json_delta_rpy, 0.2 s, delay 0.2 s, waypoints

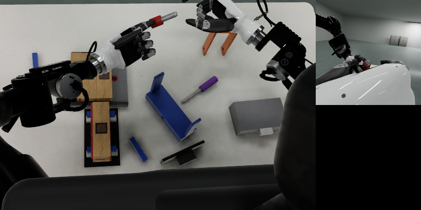R 481 3 312, -9 99 15, 99 7 12, 47, tips -36 112 224, -29 174 204, -40 120 159, -60 125 150, -80 130 142. L 476 70 277, 40 -65 65, 66 -30 -69, 21, tips 36 125 222, 32 164 207, 41 123 159, 61 128 151, 82 134 144. Camera 5 181 879, 39 -16 -91, -6 -99 14

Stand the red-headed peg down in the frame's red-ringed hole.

{"right": {"position": {"x": -4.0, "y": -41.6, "z": -0.5}, "rotation": {"roll": 0.2, "pitch": 0.1, "yaw": 0.0}, "grip": 0.62, "thumb": {"thumb_x": 0.1, "thumb_y": -2.9, "thumb_z": 0.6}, "index": {"index_x": 0.5, "index_y": 2.3, "index_z": -0.4}, "middle": {"middle_x": 0.0, "middle_y": 0.0, "middle_z": -0.1}, "little": {"little_x": 0.0, "little_y": 0.0, "little_z": -0.1}}, "left": {"position": {"x": 0.1, "y": 0.0, "z": 0.2}, "rotation": {"roll": -0.7, "pitch": 0.2, "yaw": 0.0}, "grip": 0.00, "thumb": {"thumb_x": 0.0, "thumb_y": -0.1, "thumb_z": 0.0}}}
